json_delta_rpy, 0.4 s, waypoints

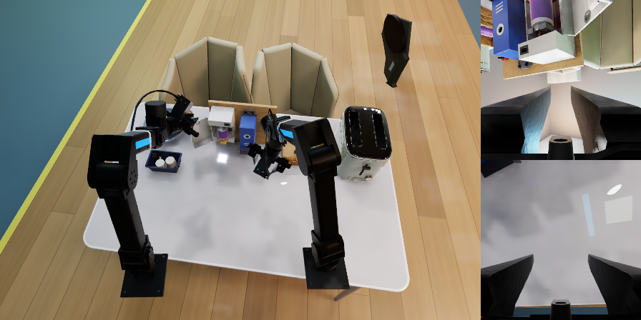R 366 -119 165, -3 23 -97, -51 -84 -19, 69. L 504 133 310, 68 -55 -49, 66 75 8, 23. Camera -191 -28 1101, 54 0 -84, -4 -100 -3

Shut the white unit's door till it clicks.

{"right": {"position": {"x": 0.1, "y": 0.0, "z": 0.0}, "rotation": {"roll": 0.0, "pitch": 0.0, "yaw": 0.1}}, "left": {"position": {"x": 15.5, "y": 54.3, "z": -1.6}, "rotation": {"roll": -3.7, "pitch": -0.2, "yaw": -14.1}, "grip": 0.08}}
